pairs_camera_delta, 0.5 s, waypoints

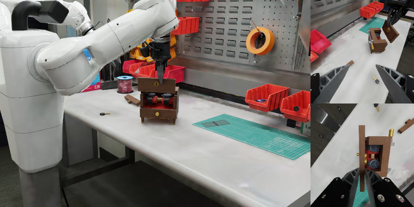R 31 -92 1330, 1 94 35, 16 -35 92, 12. L -181 -182 1527, 65 76 4, -25 27 -93, 68. Camera 471, 0 -96 -28

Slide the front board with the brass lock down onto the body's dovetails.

R: position x=+5 y=+9 z=+4 rotation rx=-5.3 ry=+0.1 rz=+0.0 grip=-12 | L: position x=+0 y=+0 z=+0 rotation rx=+0.0 ry=+0.0 rz=+0.0 grip=-1
